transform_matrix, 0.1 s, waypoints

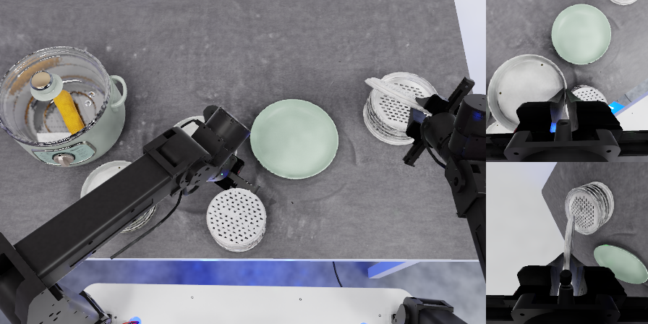R 383 -309 211, 83 9 -54, -53 41 -74, 9. L 289 43 135, 32 -20 -93, -58 -82 -2, 2. Camera -1 -3 884, 37 2 -93, 0 -100 -2
right matrix: -0.154 -0.530 0.834 0.383 -0.909 0.407 0.090 -0.309 -0.387 -0.744 -0.544 0.211; gripper: 0.009
left matrix: 0.752 -0.577 0.318 0.289 -0.542 -0.816 -0.198 0.043 0.374 -0.023 -0.927 0.135; gripper: 0.002

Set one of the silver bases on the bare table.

right matrix: -0.164 -0.529 0.833 0.383 -0.903 0.421 0.089 -0.308 -0.398 -0.737 -0.546 0.212; gripper: 0.000
left matrix: 0.417 -0.895 0.155 0.267 -0.836 -0.445 -0.320 -0.056 0.356 0.003 -0.935 0.120; gripper: 0.000
